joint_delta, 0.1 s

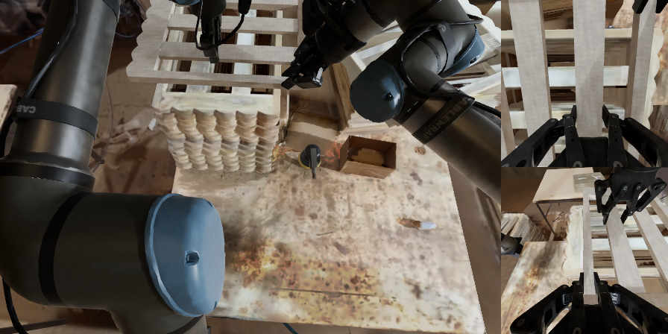R joints -44 -132 -44 -68 114 -39, 632 154 329, 0 59 -81, 100 -1 0, 23. L joints -90 -123 -48 -99 92 90, 719 326 320, 0 0 -100, -100 1 0, 51. Camera 194 203 829, 40 4 -91, 5 -100 -2

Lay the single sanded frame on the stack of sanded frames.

R500500495504500499478 L500500497504500500460
